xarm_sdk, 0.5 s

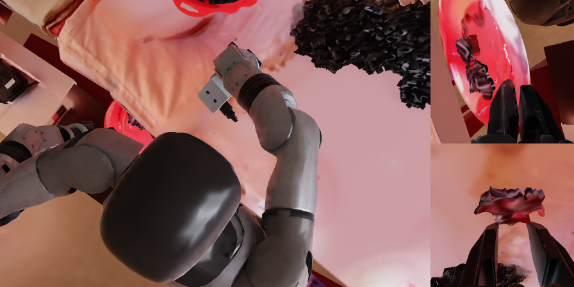R 289 91 16, 32 -3 -95, 19 98 3, 25. L 41 226 -48, 48 -32 -82, -77 31 -57, 2. Camera -13 -57 1072, 14 11 -98, 61 -80 0
right.set_servo_cartesian([289.1, 90.9, 15.8, 177.9, 18.5, 168.1])
right.set_gripper_position(260)
left.set_servo_cartesian([41.0, 225.8, -48.0, -145.4, -5.7, -115.8])
left.set_gripper_position(26)

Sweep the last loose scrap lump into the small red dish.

right.set_servo_cartesian([258.5, 99.7, 14.9, 178.3, 12.0, 165.6])
right.set_gripper_position(254)
left.set_servo_cartesian([43.6, 230.2, -47.6, -145.1, -5.5, -115.7])
left.set_gripper_position(0)
